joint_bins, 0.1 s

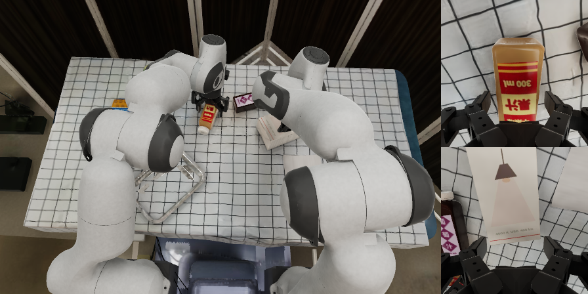R joints 34 14 -28 -128 22 136 18, 533 -170 148, -3 15 -99, -95 -30 -1, 76. L joints -10 45 -8 -90 6 122 -51, 612 68 36, -22 6 -97, -24 -97 -1, 73. Camera 5 -9 1133, 39 2 -92, 5 -100 -1

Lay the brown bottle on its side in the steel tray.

128 128 128 129 128 128 128 227 128 128 128 128 128 128 128 95
